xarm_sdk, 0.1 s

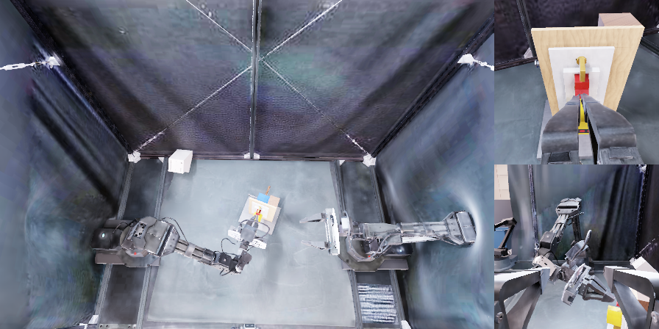R -7 -174 314, -2 100 4, 100 2 1, 58. L 79 -17 165, 91 -34 -24, -34 -94 1, 0. Camera -219 18 1251, 44 0 -90, 2 -100 1
right.set_servo_cartesian([-6.6, -173.6, 314.1, 8.0, -87.5, -96.9])
right.set_gripper_position(841)
left.set_servo_cartesian([79.4, -16.6, 165.2, 176.5, -76.2, -16.6])
left.set_gripper_position(0)

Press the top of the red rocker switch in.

right.set_servo_cartesian([-6.5, -173.6, 313.9, 7.8, -87.5, -96.6])
right.set_gripper_position(850)
left.set_servo_cartesian([72.0, -15.8, 156.7, 181.1, -76.2, -21.9])
